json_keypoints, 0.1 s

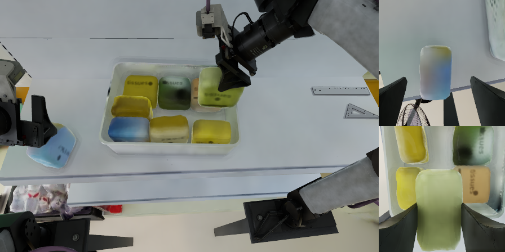R 295 -137 221, 8 64 -77, 99 -11 1, 52. L 231 294 160, 66 -16 -74, -24 -97 0, 87. Camera -32 -10 618, 46 -9 -88, -10 -99 5
{"right": {"points": [285.6, -213.4, 313.3, 259.4, -132.8, 221.0, 331.0, -141.1, 221.6]}, "left": {"points": [152.3, 313.5, 248.5, 218.1, 242.4, 159.9, 244.0, 345.9, 160.3]}}

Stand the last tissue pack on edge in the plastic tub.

{"right": {"points": [285.5, -213.4, 313.3, 265.2, -133.5, 221.1, 325.0, -140.4, 221.6]}, "left": {"points": [148.7, 311.6, 237.3, 212.7, 240.5, 147.3, 237.8, 344.2, 146.4]}}
